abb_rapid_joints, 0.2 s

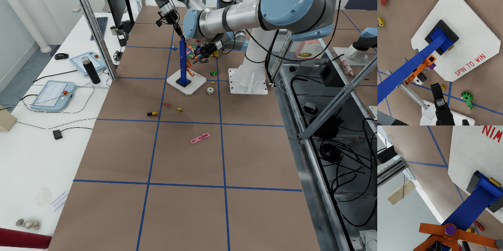R joints 5 -64 94 -24 42 163, 389 -15 167, 80 48 -37, -58 42 -70, 28. L joints -39 -187 -36 -46 -130 -47, 465 -85 286, -52 29 -80, 6 -93 -37, 28. Camera 383 1114 1006, 2 -57 -82, -100 -4 0
T_ROB_R: MoveAbsJ [5.3,-63.8,93.6,-23.8,41.7,163.1], vmax, fine, tool0;
T_ROB_R: g_MoveTo 28.4;
T_ROB_L: MoveAbsJ [-39.4,-186.8,-35.7,-45.5,-129.8,-47.1], vmax, fine, tool0;
T_ROB_L: g_MoveTo 28.0;

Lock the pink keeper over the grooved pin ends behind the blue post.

T_ROB_R: g_MoveTo 28.3;
T_ROB_L: MoveAbsJ [-38.4,-183.5,-45.2,-42.7,-126.7,-44.0], vmax, fine, tool0;
T_ROB_L: g_MoveTo 27.8;
